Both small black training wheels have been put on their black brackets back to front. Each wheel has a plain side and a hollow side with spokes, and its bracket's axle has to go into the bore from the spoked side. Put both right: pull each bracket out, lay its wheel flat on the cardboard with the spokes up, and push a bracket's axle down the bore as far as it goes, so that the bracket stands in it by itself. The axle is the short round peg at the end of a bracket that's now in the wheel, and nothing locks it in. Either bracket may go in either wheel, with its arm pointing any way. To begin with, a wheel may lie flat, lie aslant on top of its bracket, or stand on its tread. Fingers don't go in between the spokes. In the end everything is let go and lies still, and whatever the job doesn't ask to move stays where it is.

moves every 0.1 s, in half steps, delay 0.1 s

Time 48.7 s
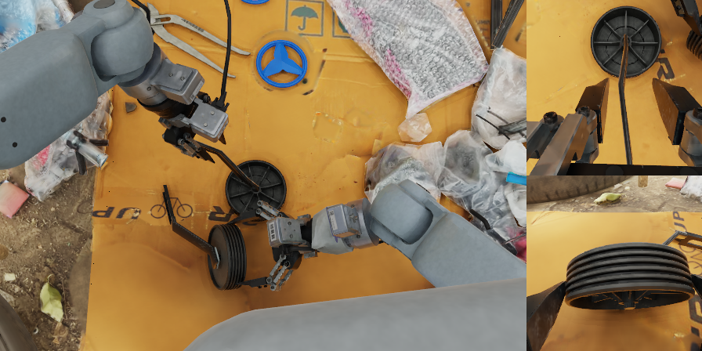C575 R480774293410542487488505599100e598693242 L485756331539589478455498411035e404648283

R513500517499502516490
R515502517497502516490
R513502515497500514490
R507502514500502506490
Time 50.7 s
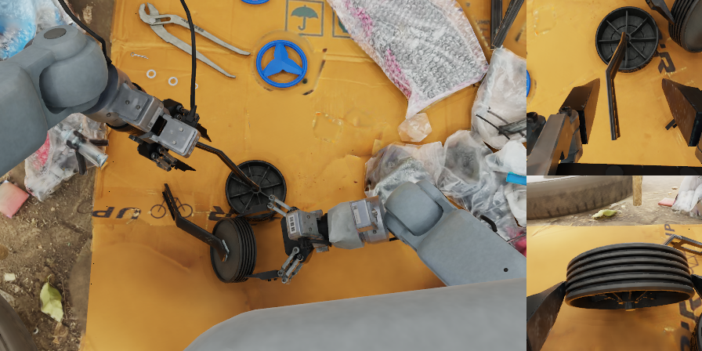C575 R483774295406531487488505599100e594694245 L478750325552585494455521413051e389643268

L481510449513502487500
L479512451523502481500
L471516450513500489500
L479522447513502489500
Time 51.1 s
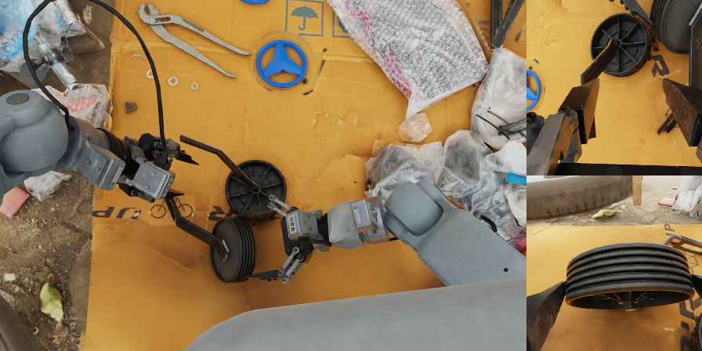C575 R483774295406531487488505599100e594694245 L472753315559581502457533416051e381641254

L485520453525502482500
L475526450513498489500
L481530447513498491500
L487528455525500484500
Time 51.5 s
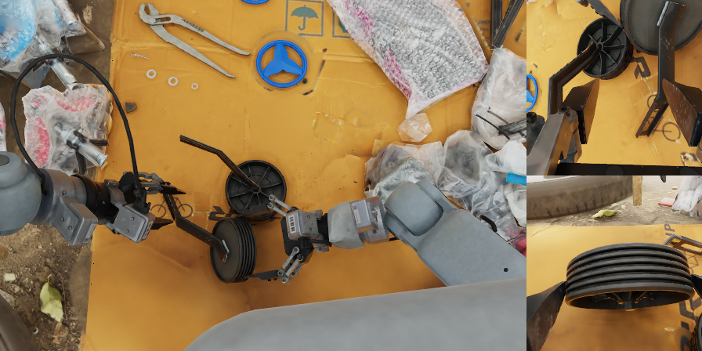C575 R483774295406531487488505599100e594694245 L470755309567573515461551423051e378640244

L479532449513500491500
L483538455510498493500
L494528476519498489500
L487540459513498491500
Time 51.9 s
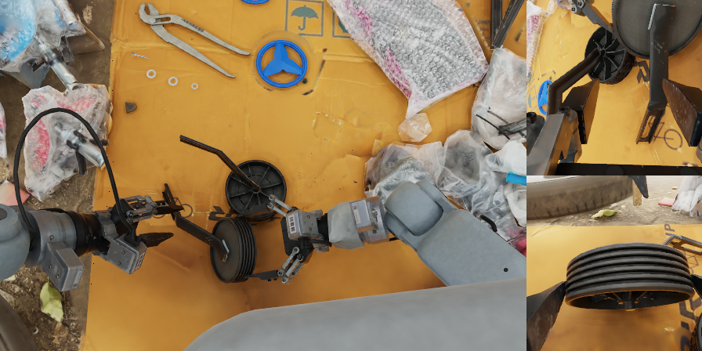C575 R483774295406531487488505599100e594694245 L467761300573565524466564431051e377642239

L492528471508500495500
L501524486508500497500
L508522497508498497500
L510524495508498497500
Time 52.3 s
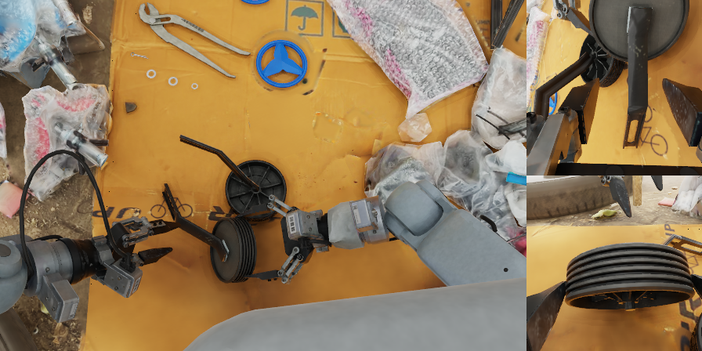C575 R483774295406531487488505599100e594694245 L467765297575560528469569435051e378645238

L506520494506500496500e508524493
L504518494506500496500
L504514500506498496500
L504516498506498498500
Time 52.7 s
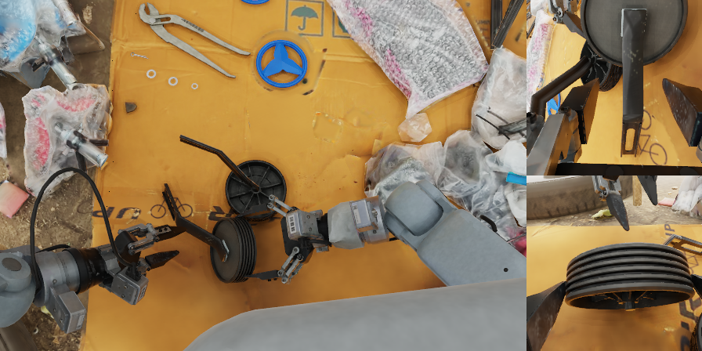C575 R483774295406531487488505599100e594694245 L469768296576557531471573438051e380649237

L504514498506500498500
L502510498
L500506498
hold
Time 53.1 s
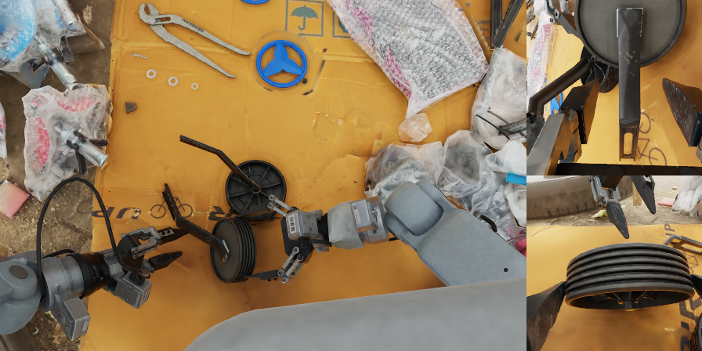C575 R483774295406531487488505599100e594694245 L469770296577555533472575440051e381652237

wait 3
L516512507
L527522514
L531522514
L519518511500498498500
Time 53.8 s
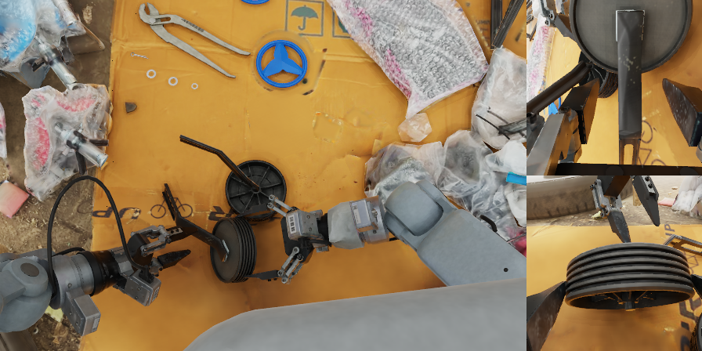C575 R483774295406531487488505599100e594694245 L473773297577554533472575441051e383655239

L511514509
L509512509
L509508511
L509508509
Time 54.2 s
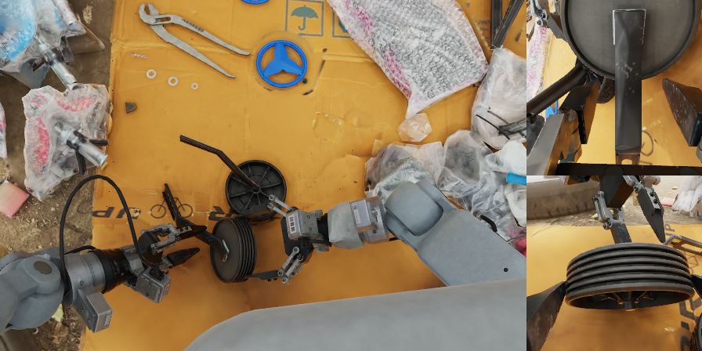C575 R483774295406531487488505599100e594694245 L477775298577554534473576440051e385658241

L509508509
L509508509
L509508509
L504504506
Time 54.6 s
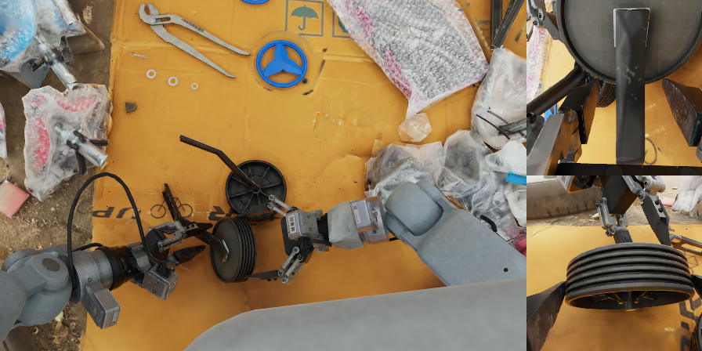C575 R483774295406531487488505599100e594694245 L479777299577554534473576440051e387660242

hold
hold
hold
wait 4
L500500500500500500460
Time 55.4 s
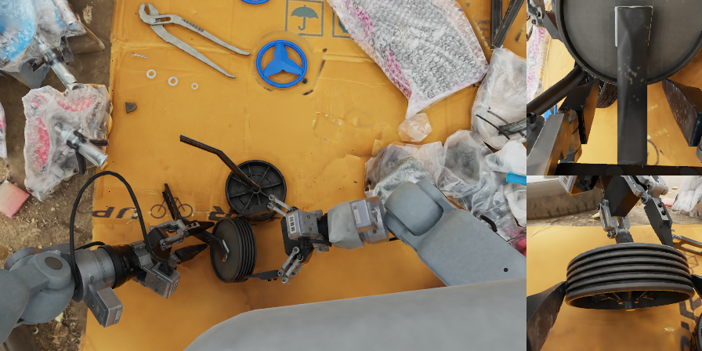C575 R483774295406531487488505599100e594694245 L479777300577554534474576440051e387660242

L500500500500500500460
L500500500500500500460
L500500500500500500478
L500500500500500500480
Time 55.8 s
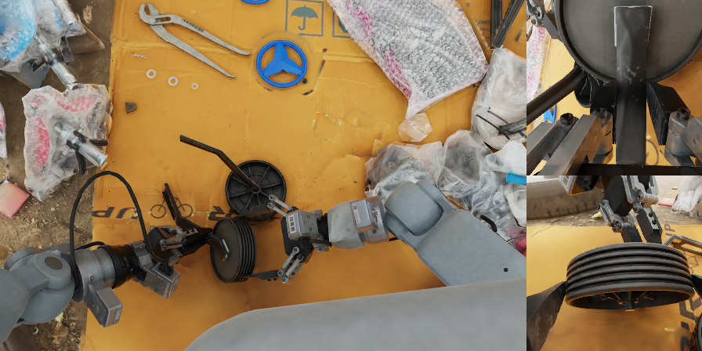C575 R483774295406531487488505599100e594694245 L479777300577554534473576440021e387660242

L500500500500500500479
L500500500500500500479
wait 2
L482490497
L464480494
L446468493
L440462492
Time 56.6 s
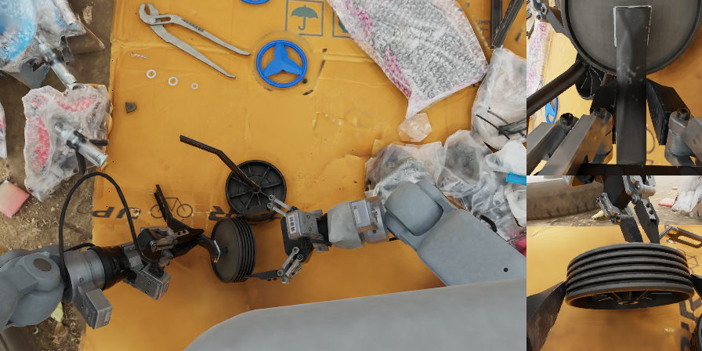C575 R483774295406531487488505599100e594694245 L473774299577554534474575440022e384657240

L462474496
L486460497
L500436494
L494422496500500500490
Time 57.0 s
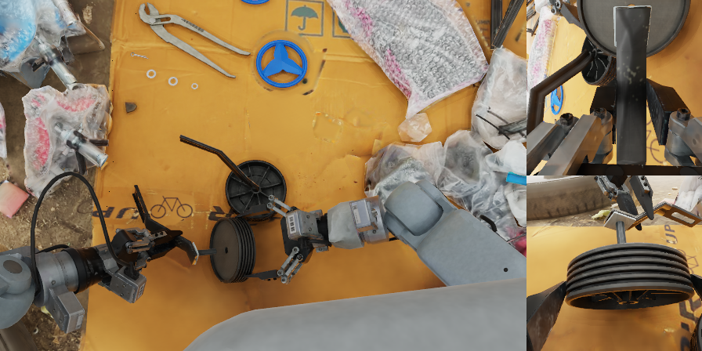C575 R483774295406531487488505599100e594694245 L466766297577555534473575440021e379649236

L506420496498498500490
L520418495
L526418496
R502476500 L518450499
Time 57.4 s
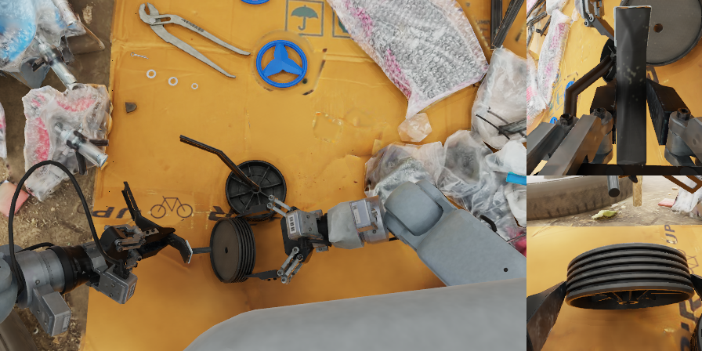C575 R483774295406531487488505599100e596694244 L467752296576556534473574438021e375639232

R502452500 L512478503
R500452494513504491490 L504496500
R499468484523508479490 L504496500
R500482466524508475490 L504496500
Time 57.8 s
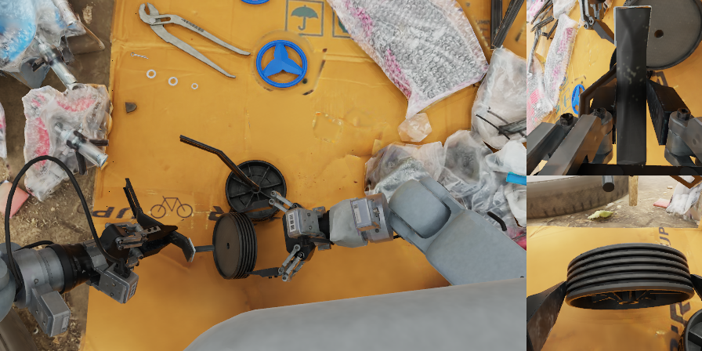C575 R484769295409541493492498600100e602691239 L468750296576555534473574439021e374637231

R498488462524508475490 L504496500
R498496462524508475490e526482434
R497498458524508475490e518484437
R499500460522508475490
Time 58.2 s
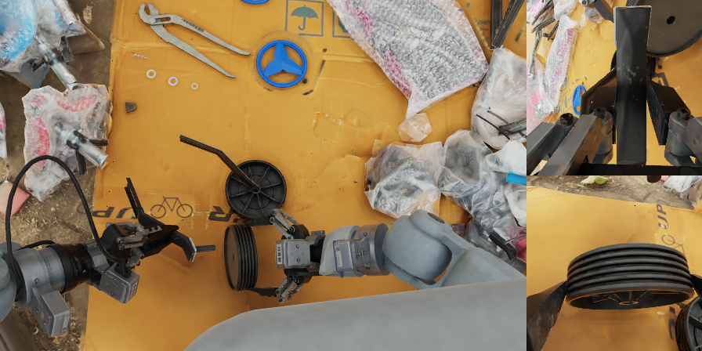C575 R486770290419558508497482598099e609687228 L468749296576555534473574439021e374636231

R499498460522506473490
R494494472545472479490
R489488481567440484490
R498496500577430485490
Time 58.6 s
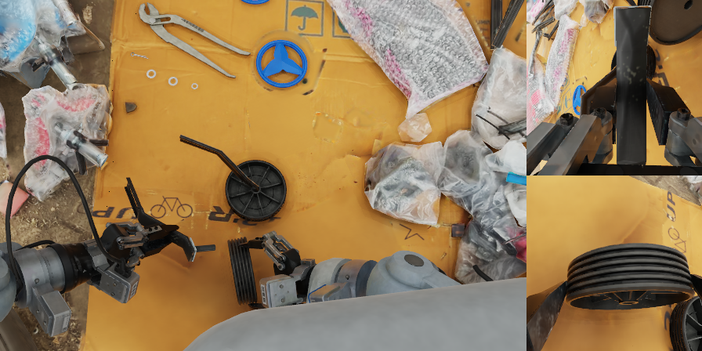C575 R486771285428567516475453584099e613684225 L468749296576555534473574439021e374636231

R496496496577428485490
R496498494575428485490
R496498494575428485490
R496498496575428485490
